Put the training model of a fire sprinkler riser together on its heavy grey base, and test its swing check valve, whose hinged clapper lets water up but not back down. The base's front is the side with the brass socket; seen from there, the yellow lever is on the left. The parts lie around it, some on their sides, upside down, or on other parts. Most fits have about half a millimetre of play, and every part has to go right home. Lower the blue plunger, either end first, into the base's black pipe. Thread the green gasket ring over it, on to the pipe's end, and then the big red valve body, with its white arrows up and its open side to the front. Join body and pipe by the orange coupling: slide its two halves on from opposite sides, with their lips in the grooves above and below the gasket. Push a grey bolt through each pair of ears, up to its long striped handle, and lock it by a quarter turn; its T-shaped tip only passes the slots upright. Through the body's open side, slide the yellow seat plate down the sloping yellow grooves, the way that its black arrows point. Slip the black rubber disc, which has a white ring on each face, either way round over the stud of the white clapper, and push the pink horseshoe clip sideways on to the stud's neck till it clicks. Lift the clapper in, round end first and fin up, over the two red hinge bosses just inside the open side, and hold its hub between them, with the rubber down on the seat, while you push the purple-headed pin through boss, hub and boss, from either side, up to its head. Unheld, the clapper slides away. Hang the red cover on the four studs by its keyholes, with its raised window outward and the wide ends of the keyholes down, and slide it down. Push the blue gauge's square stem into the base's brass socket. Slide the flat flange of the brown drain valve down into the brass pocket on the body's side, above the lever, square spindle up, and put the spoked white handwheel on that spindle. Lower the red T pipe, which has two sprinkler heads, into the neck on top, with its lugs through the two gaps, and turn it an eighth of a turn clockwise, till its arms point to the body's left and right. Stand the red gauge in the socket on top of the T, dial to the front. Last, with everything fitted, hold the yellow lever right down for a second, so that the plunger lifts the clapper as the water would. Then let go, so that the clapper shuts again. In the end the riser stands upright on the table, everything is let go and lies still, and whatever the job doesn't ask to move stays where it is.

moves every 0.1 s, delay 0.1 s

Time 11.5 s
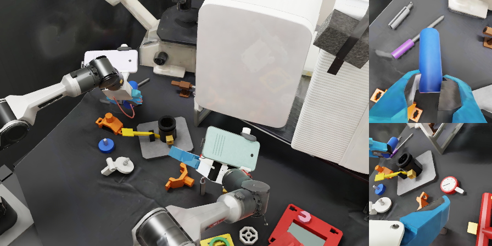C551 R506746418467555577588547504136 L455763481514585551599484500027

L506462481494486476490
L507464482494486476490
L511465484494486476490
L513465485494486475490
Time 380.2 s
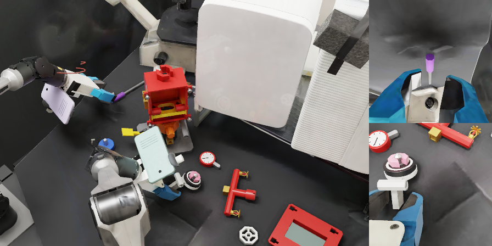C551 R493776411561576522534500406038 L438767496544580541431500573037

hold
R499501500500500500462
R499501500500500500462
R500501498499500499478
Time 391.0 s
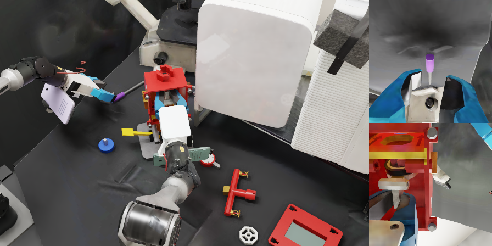C551 R486718456479511597402502479010 L438767496544580541431500573037

hold
R500502499
R500503499
R500505499501501500491
R501507499
R501510498
R500513498
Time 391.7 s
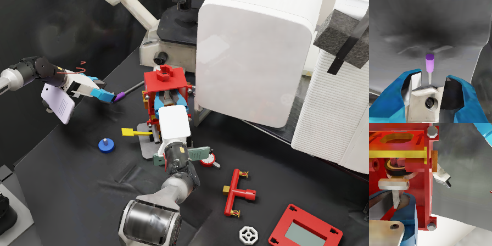C551 R486718456480509598402502480010 L438767496544580541431500573037

R500514498
R500515498
R500514497
R500514497
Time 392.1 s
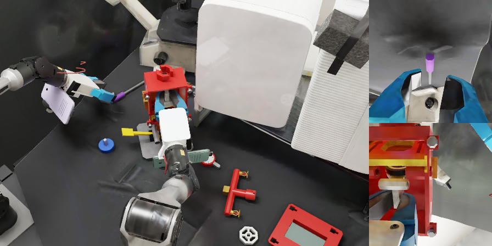C551 R486721456480509598402502480010 L438767496544580541431500573037

R501514497
R501514497
R500511497
R500509498
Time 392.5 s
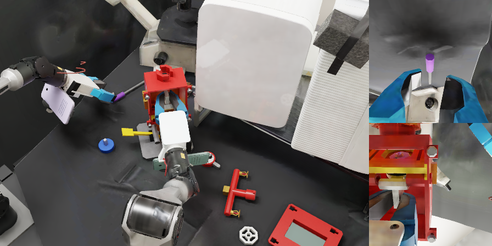C551 R486723456480509598402502480010 L438767496544580541431500573037

R500507498
R499507498
R499506498
R499506498
R500506498
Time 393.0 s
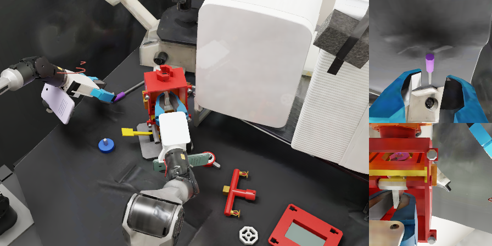C551 R486724455480509598402502480010 L438767496544580541431500573037

R500504498
R500503499
hold
hold
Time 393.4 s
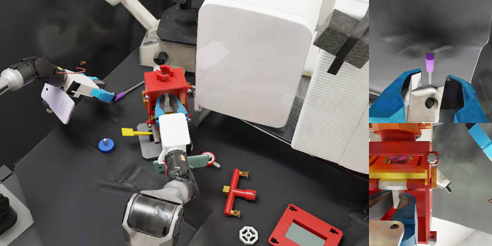C551 R486725455480509598402502480010 L438767496544580541431500573037

hold
L503509503
L505515505
L505516506
L505515506
L505514504501500499500
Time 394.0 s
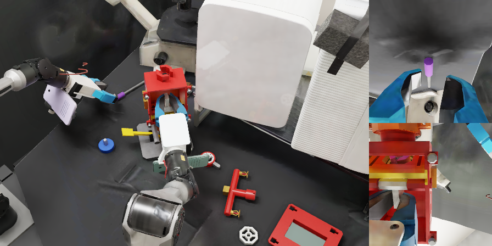C551 R486725455480509598402502480010 L439771497543580541431500572037

L505513504
L505512503
L505510503
L504508501
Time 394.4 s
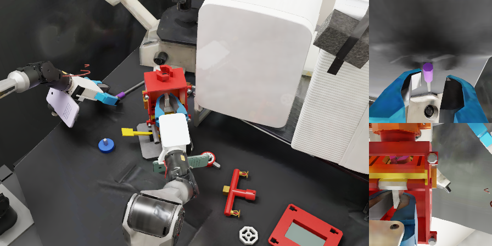C551 R486725455480509598402502480010 L440775499544580541431500573037

L504508501
L505509501
L505508500
L504505499
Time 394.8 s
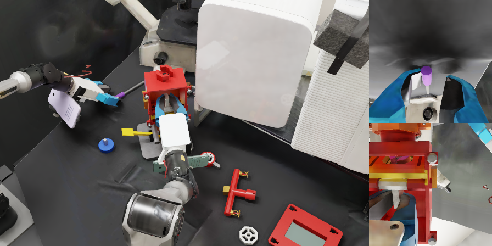C551 R486725455480509598402502480010 L440776500544580541431501572037

L504503498
L504502497
L504502498
L503502498
L503502498
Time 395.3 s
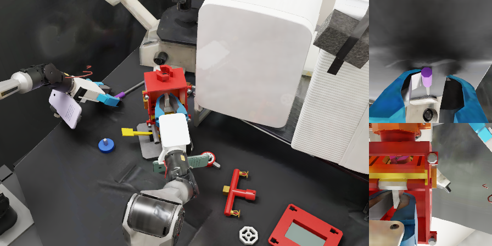C551 R486725455480509598402502480010 L441777500544580541431500572037

L501502498
hold
hold
hold
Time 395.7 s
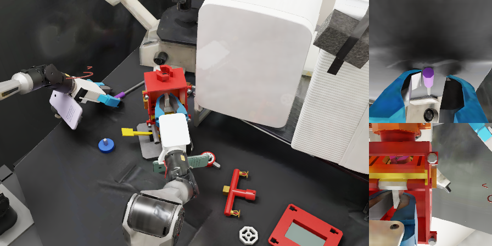C551 R486725455480509598402502480010 L441777500544579542431500572037

L500502499
L500503499
L500504499
L500505499
L500506499
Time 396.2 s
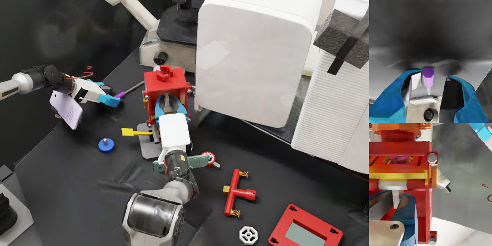C551 R486725455480509598402502480010 L442777500545579542431500572037

L500507498
L499508498
L499509498
L500500500500500500500
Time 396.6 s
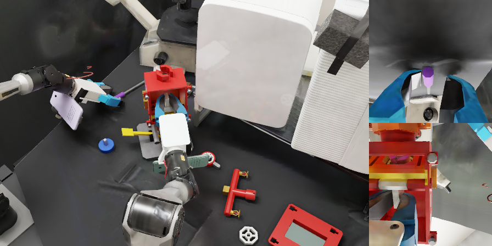C551 R486725455480509598402502480010 L442777500545578543431500572037

hold
hold
hold
L500501500500500500463
L500501500500500500463
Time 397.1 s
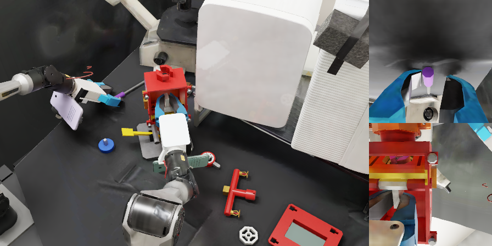C551 R486725455480509598402502480010 L442777500545578543431500572021

L500501500500500500479
L499501500500500500489
L499501500500500500489
L499501500500500500489
L499486500
L499472500
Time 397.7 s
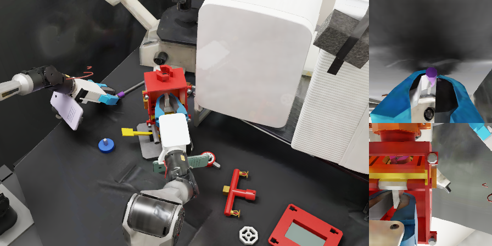C551 R486725455480509598402502480010 L442777500545578543431500572011

L498456491501503500490
L495442484504506501490
L492439469507509501490
L487442458508511501490
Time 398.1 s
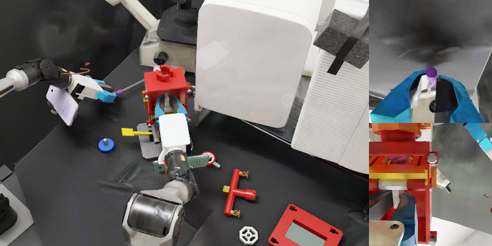C551 R486725455480509598402502480010 L441765494546579540435499576011

L486454455508512501490
L488466456507511502490
L490471460506510501490
L493477474504506500490
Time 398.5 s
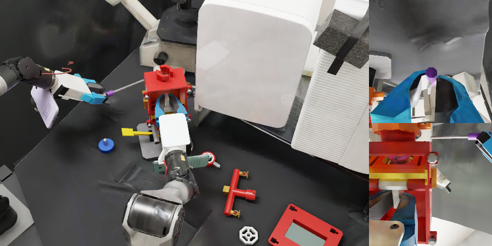C551 R486725455480509598402502480010 L437755481549578539446493584011

L494476473504506500490
L493475469505507500490
L492473463506508500490
L494478472505507499490
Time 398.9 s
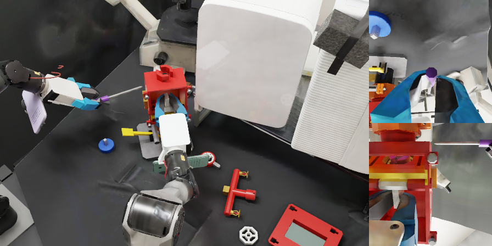C551 R486725455480509598402502480010 L434750470551577537453489588011

L496478471504507499490
L496477467505507500490
L495475461505508500490
L496480470504506500490
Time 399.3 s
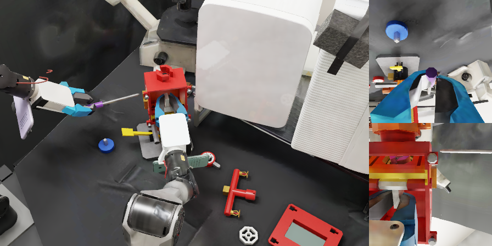C551 R486725455480509598402502480010 L432745460554576536461485591011

L498482469504508500490
L499481467505508500490
L500480466505509500490
L502481468505508500490
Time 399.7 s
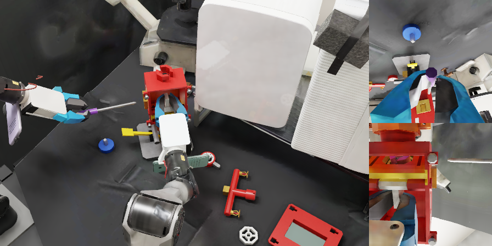C551 R486725455480509598402502480010 L430740449556575534470480593011

L502486478503506500490
L507487484503505499490
L509487489503504499490
L511486491504504499490
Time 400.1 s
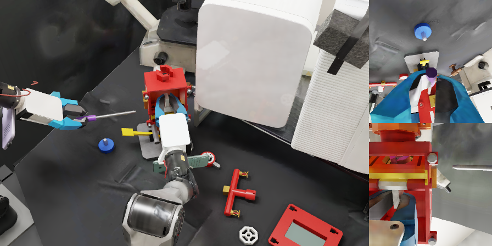C551 R486725455480509598402502480010 L431739443558575531476479595011

L510485493504503499490
L508485495504501499490
L507485497504501499490
L507485498504500498490
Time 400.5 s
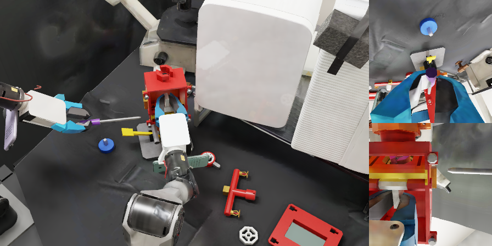C551 R486725455480509598402502480010 L434738439559576529481478596011

L507485499504500498490
L505485501504500498490
L503485503504499498490
L502486504504499497490
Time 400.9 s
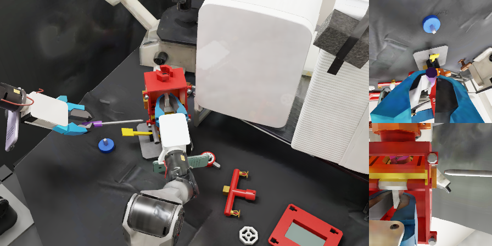C551 R486725455480509598402502480010 L436737438559576528484477596011

L501487504503498497490
L501487505503498497490
L501487504503498497490
L501489504503499498490
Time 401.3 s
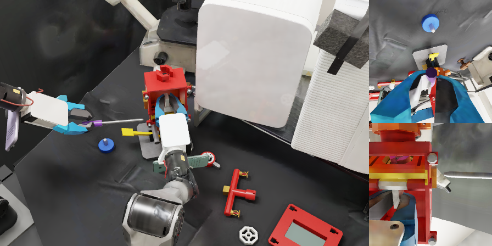C551 R486725455480509598402502480010 L436736438559575529483476596011

L501492503
L501495502
hold
hold
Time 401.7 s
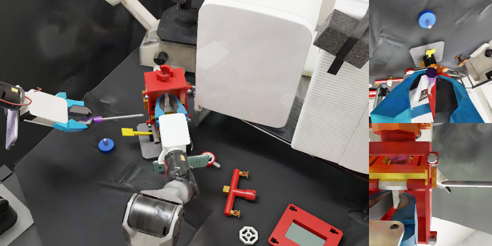C551 R486725455480509598402502480010 L436734439560574531482474595011

hold
hold
L502501500500499500490
L505500502500498499490
L507500503
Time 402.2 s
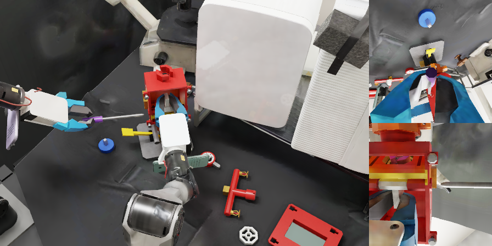C551 R486725455480509598402502480010 L437734439560573532482474595011

L506501503500498499490
L504503502
L502504502
L500505501
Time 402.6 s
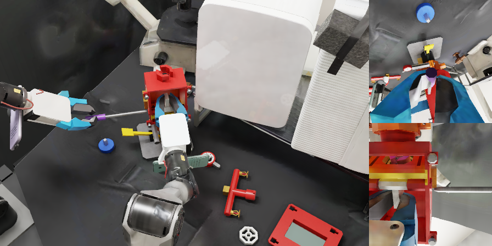C551 R486725455480509598402502480010 L439732440561572534479474594011

L499506500
L499506500
L499506500
L500505500
L500504500
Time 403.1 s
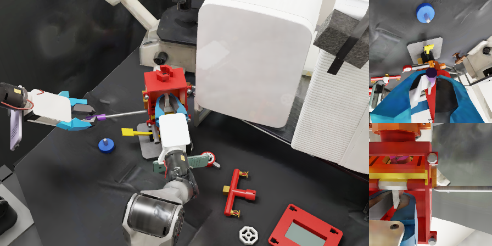C551 R486725455480509598402502480010 L439733439561572533479474594011

L500503501
L500502501
hold
hold
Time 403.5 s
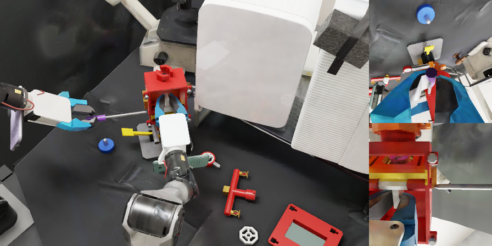C551 R486725455480509598402502480010 L439733440560572533479474594011

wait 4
L503500500
L505500501
L507499501
L509498502
L510497502
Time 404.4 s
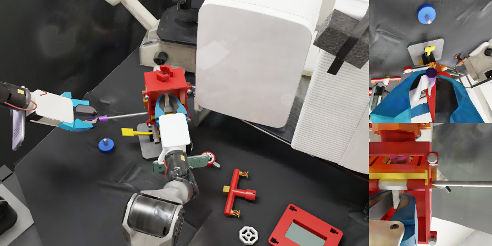C551 R486725455480509598402502480010 L440734440560573533480474594011

L510497503
L507498502
L507498502
L508498502
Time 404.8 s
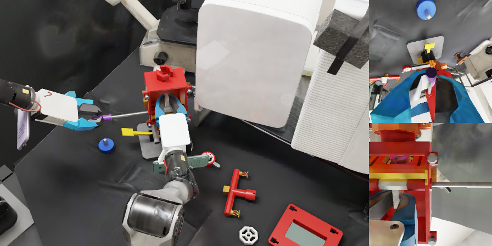C551 R486725455480509598402502480010 L443734440560573533479474594011

L507497502
L507497502
L508497502
L507498502
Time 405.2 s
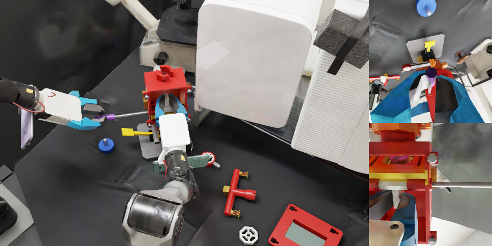C551 R486725455480509598402502480010 L446734441560573533480475595011

L507497502
L508497502
L506498502
L506497502
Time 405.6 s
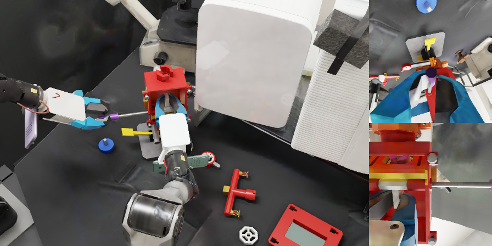C551 R486725455480509598402502480010 L448734441560573533480475595011

L507497502
L508497502
L509497503
L507498502
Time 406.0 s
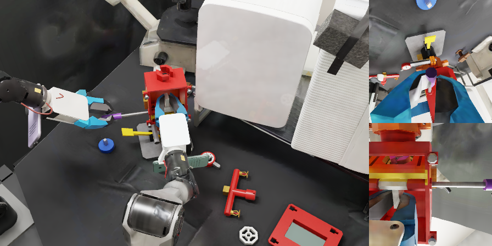C551 R486725455480509598402502480010 L450734442560573533480475595011

L507498502
L508497502
L508497502
L508498503
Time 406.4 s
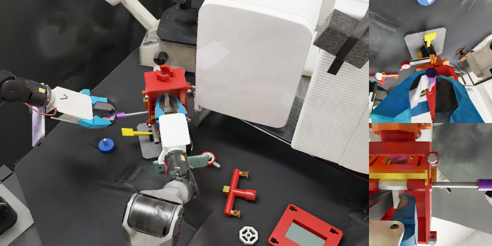C551 R486725455480509598402502480010 L452734442560573533479475595011

L509497503
L508497502
L506498502
L504498502
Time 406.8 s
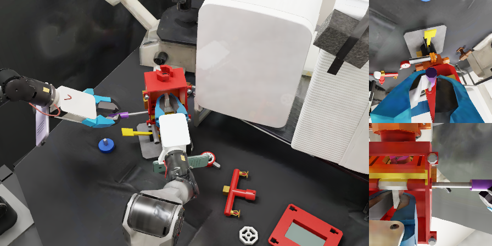C551 R486725455480509598402502480010 L454734442560573533479475595011

L503498502
L503498501
L503498501
L502498502
L502498501
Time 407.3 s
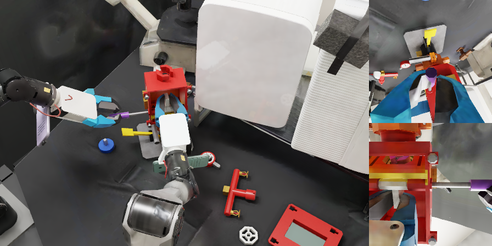C551 R486725455480509598402502480010 L455734442560573533479474594011

L502498501
L501498501
L501499501
L501499501
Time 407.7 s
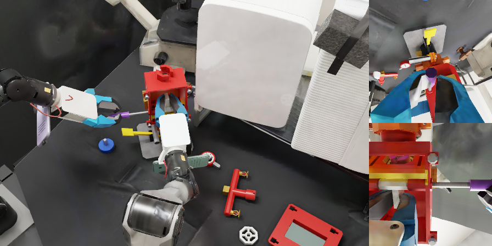C551 R486725455480509598402502480010 L455734443560573533480474594011

L501499501
L501498501
L500500500
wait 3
L500500499
hold
L502499499
L503499499
L504499500
